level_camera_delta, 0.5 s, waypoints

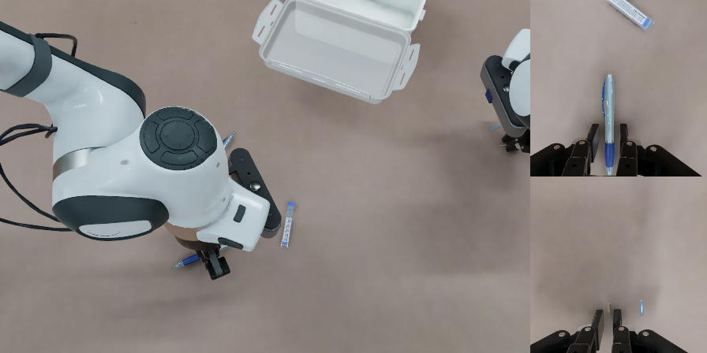R 429 784 443, 0 100 0, -17 0 98, 14. L -79 783 247, -1 100 0, 42 0 -91, 26. Camera 799, 1 90 43, 100 -1 0

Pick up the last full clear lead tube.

R499498499500500499499 L529446502501473500499
